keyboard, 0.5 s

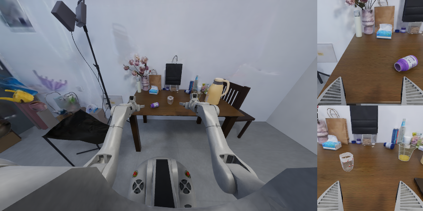R 274 418 761, 3 39 92, 100 -1 -3, 119. L -207 445 756, -1 44 90, 100 2 0, 119. Base. Camera 575, 0 50 86, 100 0 0

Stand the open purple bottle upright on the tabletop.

R> r1 L> x1 B 22 3 -2.7
